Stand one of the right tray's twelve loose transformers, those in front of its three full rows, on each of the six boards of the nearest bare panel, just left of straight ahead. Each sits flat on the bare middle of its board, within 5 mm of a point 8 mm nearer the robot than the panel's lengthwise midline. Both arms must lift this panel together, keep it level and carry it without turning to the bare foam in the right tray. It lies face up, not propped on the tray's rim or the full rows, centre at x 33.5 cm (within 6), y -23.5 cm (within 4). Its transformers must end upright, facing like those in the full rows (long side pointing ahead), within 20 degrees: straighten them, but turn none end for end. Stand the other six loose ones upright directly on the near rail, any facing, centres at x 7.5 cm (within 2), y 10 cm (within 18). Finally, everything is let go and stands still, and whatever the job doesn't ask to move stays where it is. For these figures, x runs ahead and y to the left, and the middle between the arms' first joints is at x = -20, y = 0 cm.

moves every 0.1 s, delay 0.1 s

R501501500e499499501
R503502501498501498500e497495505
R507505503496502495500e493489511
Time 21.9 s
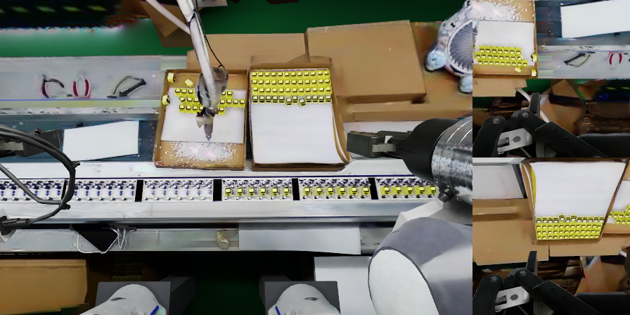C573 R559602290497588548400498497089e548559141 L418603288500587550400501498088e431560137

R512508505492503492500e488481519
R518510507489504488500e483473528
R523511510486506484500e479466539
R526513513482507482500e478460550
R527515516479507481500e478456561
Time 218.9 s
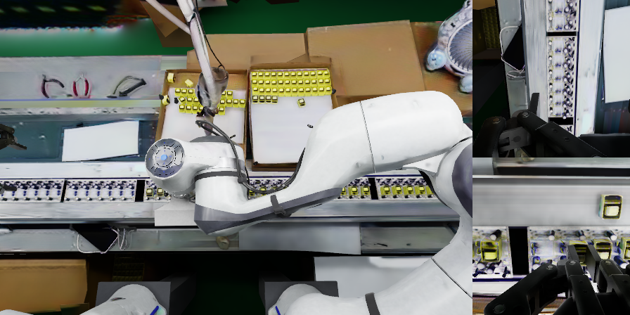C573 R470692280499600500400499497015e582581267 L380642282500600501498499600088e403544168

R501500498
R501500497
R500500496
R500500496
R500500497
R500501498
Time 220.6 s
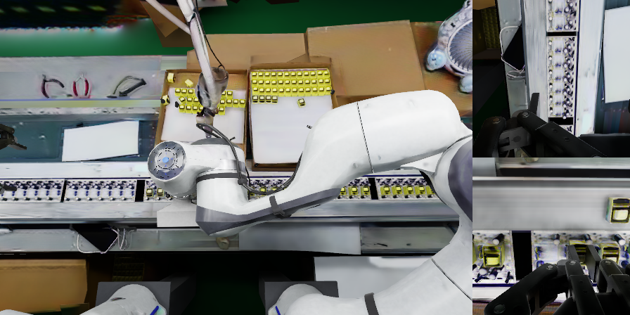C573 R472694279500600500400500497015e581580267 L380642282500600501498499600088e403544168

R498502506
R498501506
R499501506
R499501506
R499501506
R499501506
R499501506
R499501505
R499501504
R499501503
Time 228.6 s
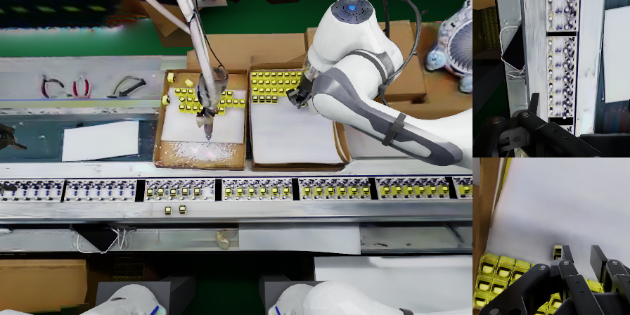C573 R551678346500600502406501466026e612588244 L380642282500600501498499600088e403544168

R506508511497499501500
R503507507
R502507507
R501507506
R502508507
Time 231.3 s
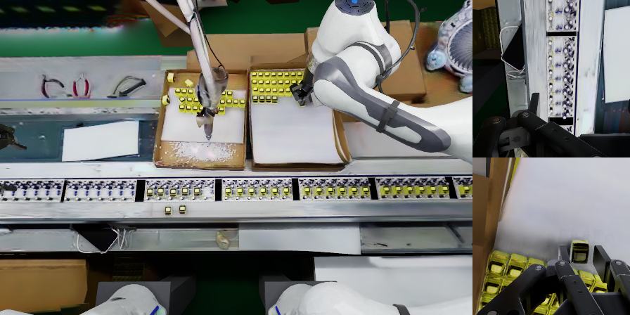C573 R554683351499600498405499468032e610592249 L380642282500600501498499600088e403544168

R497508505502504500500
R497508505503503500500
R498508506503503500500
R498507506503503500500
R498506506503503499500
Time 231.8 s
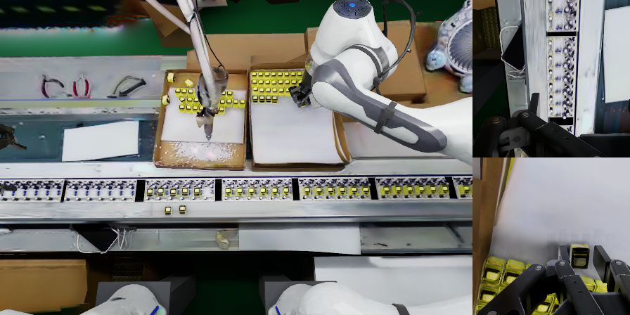C573 R553686351499600497405498469032e610592249 L380642282500600501498499600088e403544168

R498504506503503499500
R498503506503503499500
R499502507504503499500
R499502506504503499500
R500502506503502499500
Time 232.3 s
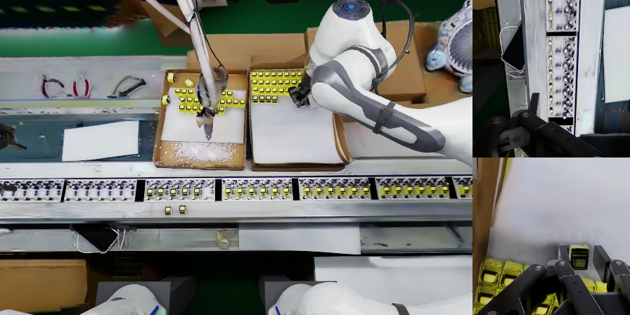C573 R553686351499600497405498470032e610593249 L380642282500600501498499600088e403544168

R500502503
hold
hold
hold
hold
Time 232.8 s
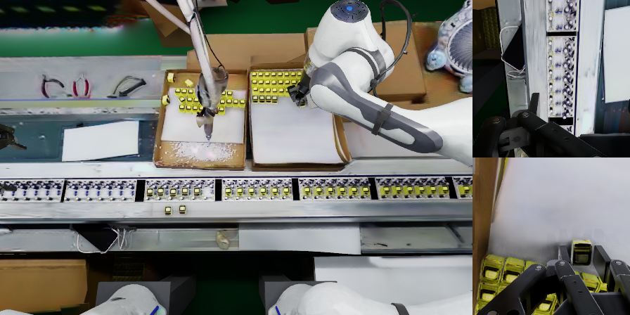C573 R553687352499600500404499471032e610593250 L380642282500600501498499600088e403544168

hold
hold
R500499498500500500469
R500499498500500500469
R500499498500500500471
R500499498500500500483
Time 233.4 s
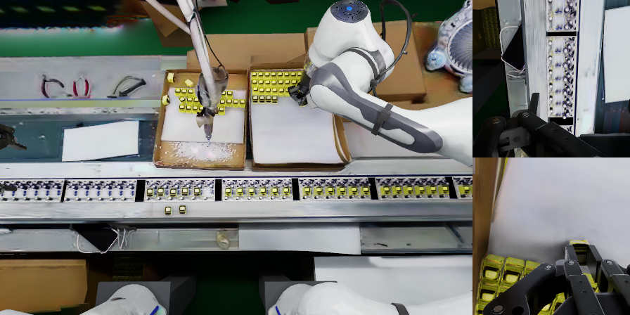C573 R553687352499600500404499471017e610593250 L380642282500600501498499600088e403544168

R500499498500500500483
R500499498500500500483
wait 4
R501497499
R501496499
R501491500
R500487500
R500481500
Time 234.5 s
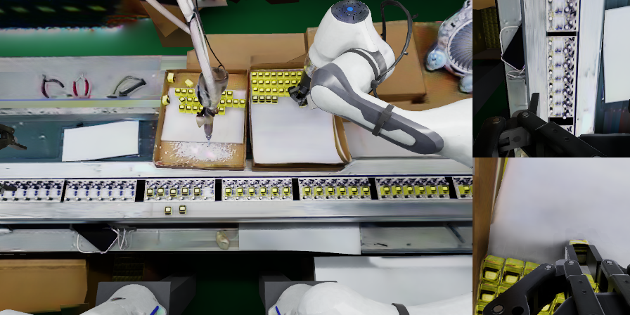C573 R553686352499600500404499471017e610593249 L380642282500600501498499600088e403544168

R500476498
R498475494
R497475489
R491479482497501499490
R487483476497502499490
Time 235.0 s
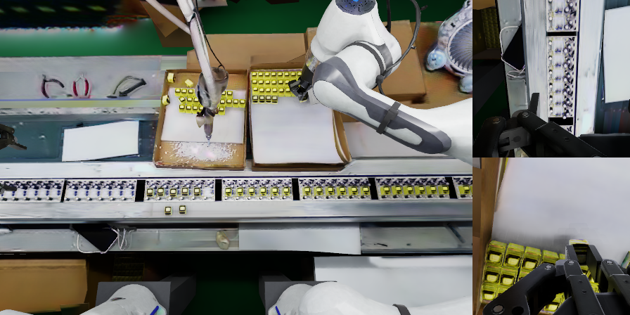C573 R551680353498600503404499471017e611592248 L380642282500600501498499600088e403544168

R482487470497503498490
R479491466496503498490
R477493464496503498490
R477493464497503498490
R477493465497503498490
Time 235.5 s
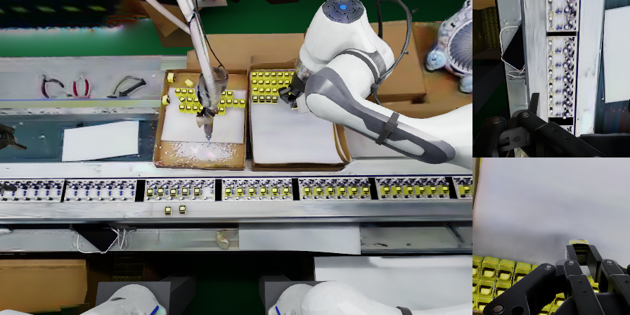C573 R543677344498600502403499474017e612589245 L380642282500600501498499600088e403544168

R477493465498503499490
R477493466498503499490
R477493467498503499490
R477493468498504499490
R477493469499504499490
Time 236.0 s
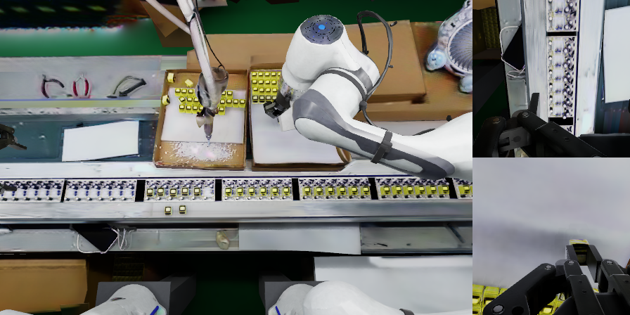C573 R533677332498600501403498477017e612587243 L380642282500600501498499600088e403544168

R476493469499504498490
R477493469499503498490
R477493470499503498490
R478493471499503498490
R478493471499504498490
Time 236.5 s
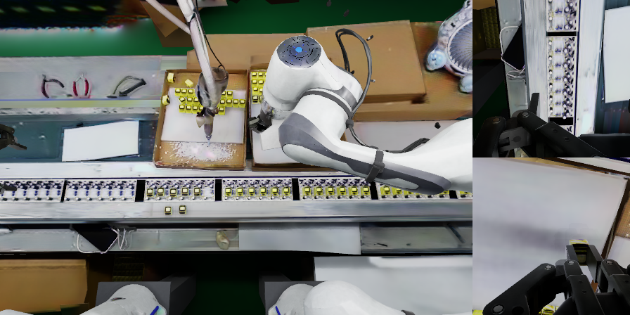C573 R523676321498600501402498481017e612585241 L380642282500600501498499600088e403544168

R478493472499504498490
R478493472499504498490
R478493472499503498490
R477494473499503498490
R476494473499503498490
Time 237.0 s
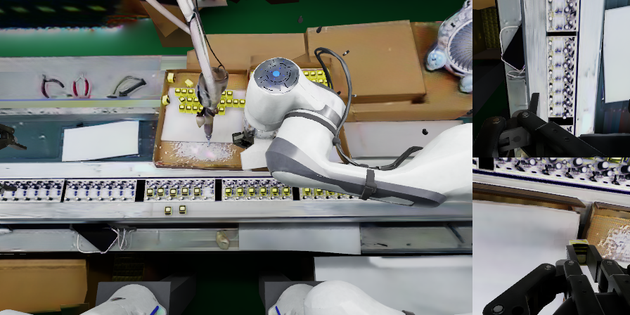C573 R513676309498600501401498485017e611583241 L380642282500600501498499600088e403544168

R475495474499504498490
R474496476499504497490
R472498478499503497490
R471499480499503497490
R469501481499503497490
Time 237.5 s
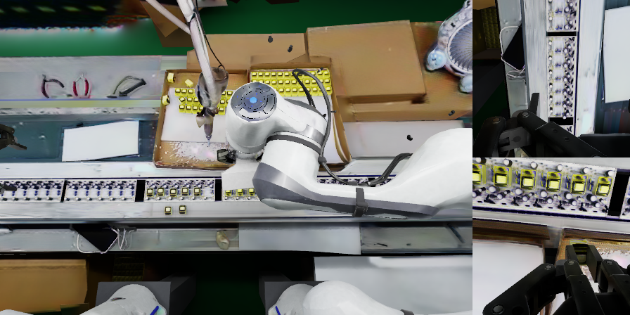C573 R504676298497600501401497489017e609582243 L380642282500600501498499600088e403544168

R469503483499503497490
R469504483499503497490
R469506484499504497490
R470508485500504497490
R470509486500504497490
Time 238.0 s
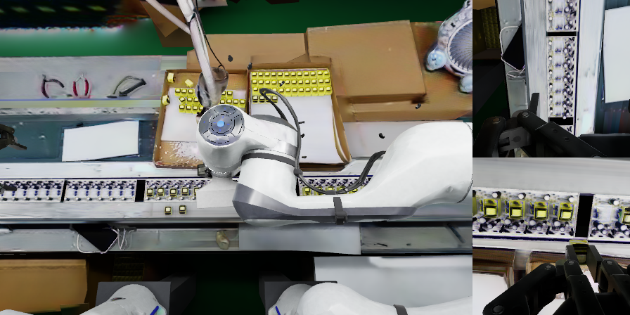C573 R492678288497600500400497493017e603580250 L380642282500600501498499600088e403544168

R472510488500503497490
R474511491501503497490
R478513495501502498490
R483515499502502498490
R489517505502501498490
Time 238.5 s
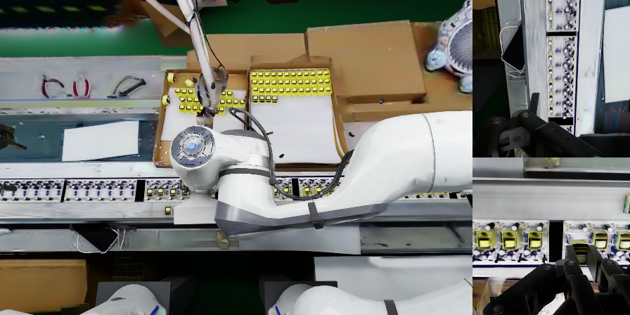C573 R482682279498600498400498496017e596579257 L380642282500600501498499600088e403544168

R494517509503501498490
R497512512503500498490
R498511513503500498490
R498510514503500498490
R498508514503500498490
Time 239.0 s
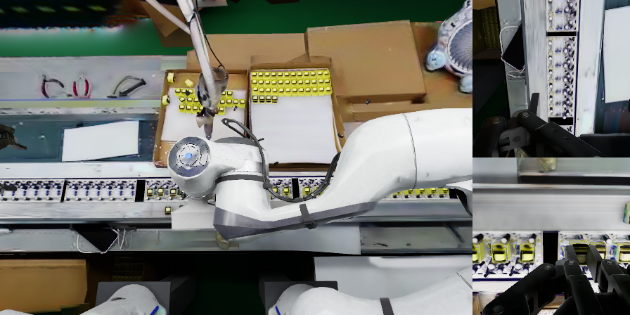C573 R480687277498600498400498497017e593580259 L380642282500600501498499600088e403544168

R497508514502500498490
R497508514502501498490
R497508514503501498490
R497508515503500498490
R496507515503500498490
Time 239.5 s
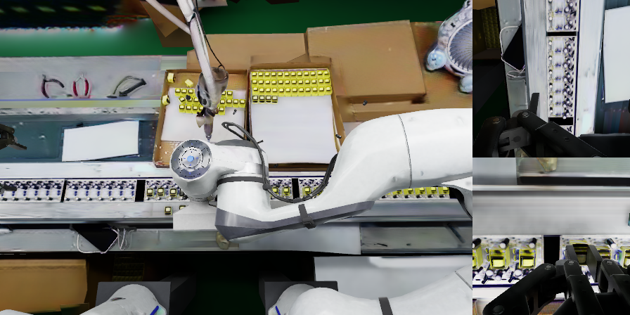C573 R481690277498600498400498497017e593581260 L380642282500600501498499600088e403544168

R496506515503500498490
R496504516503500498490
R497503516502500498490
R497502516502500498490
R497501516502500498490
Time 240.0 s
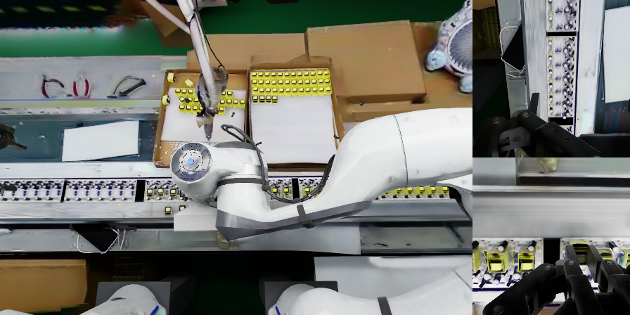C573 R481692277498600498400498497017e592581261 L380642282500600501498499600088e403544168

R497501516502500498490
R496501516502500498490
R497501514502500498490
R498501510
R500500505
R502499501
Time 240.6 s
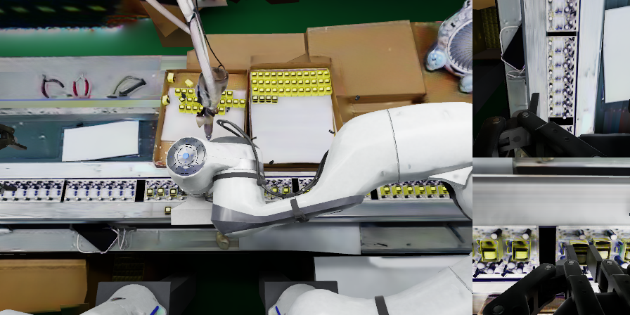C573 R479692281499600500400499497017e589580263 L380642282500600501498499600088e403544168

R503499498
R503500497
R502500496
R501500495
R501500495
R501499496
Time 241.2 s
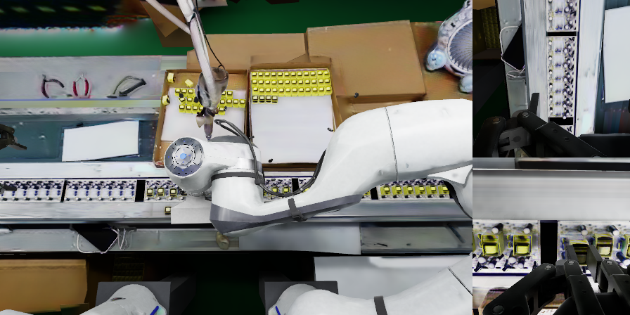C573 R479692282500600501400500497017e588579263 L380642282500600501498499600088e403544168

R501499496
R501499497
R501499497
R500499497
R499499498
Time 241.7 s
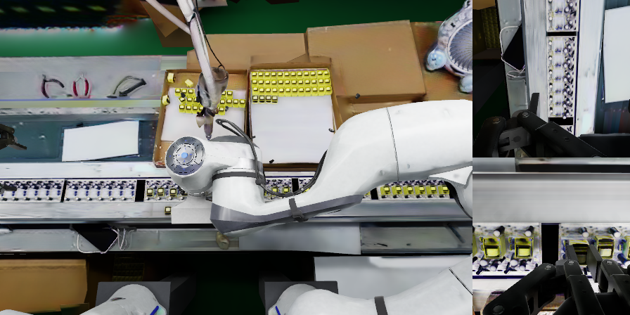C573 R480692281500600500400500498017e588579262 L380642282500600501498499600088e403544168

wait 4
R499500501
R499501501
R499502502
R498504502
R498505502
R498507503
R498509503
R498511503
R497512503
R496512503
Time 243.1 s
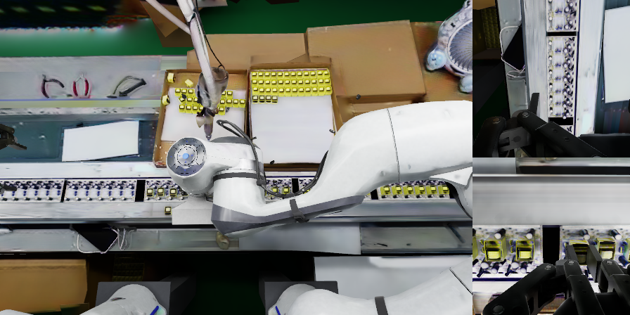C573 R480693281500600499400500498017e589579262 L380642282500600501498499600088e403544168

R497511504
R497509504
R498508505
R498507506
R498506506
R498506506
R498506506
R498506506
R498506506
R498506505
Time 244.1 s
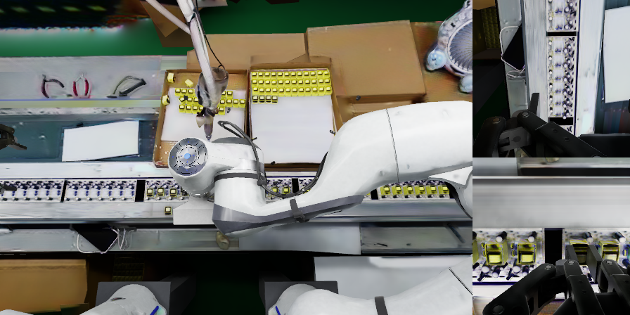C573 R481694280500600499400500498017e589579262 L380642282500600501498499600088e403544168

R497505504
R498505503
R499505502
R499505502
R498502501
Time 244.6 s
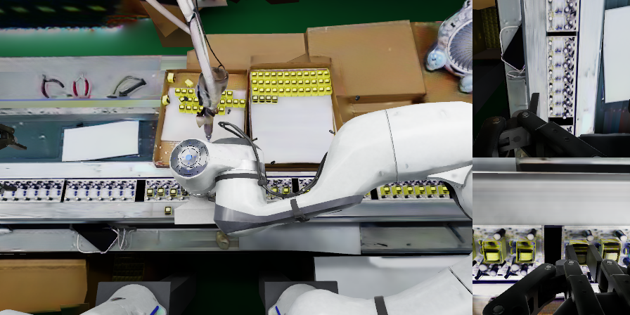C573 R481695281500600500400500497017e589580263 L380642282500600501498499600088e403544168

R498499501
R498497501
R500497501
R501497501
R501497500
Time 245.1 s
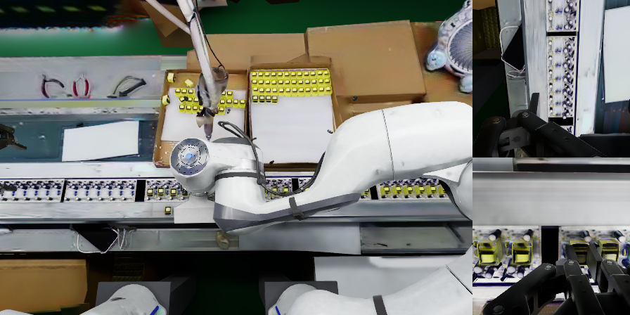C573 R480696281499600499400499497017e588581264 L380642282500600501498499600088e403544168

R501497500
R501497500
R502498500
R503499500
R503499500
R503499500
R503499500
R503500499
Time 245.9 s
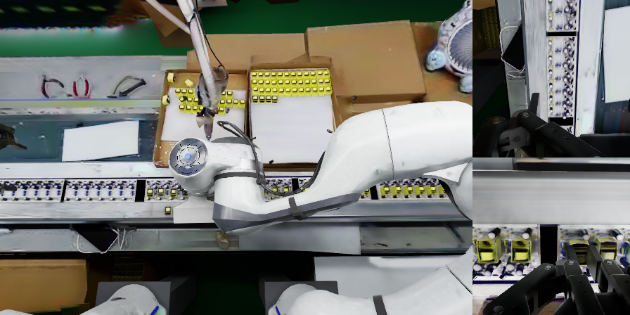C573 R480695282499600500400499497017e588581264 L380642282500600501498499600088e403544168

R502500499
R502500499
R502500499500500500514
R502500499500500500508
R502500499500500500508
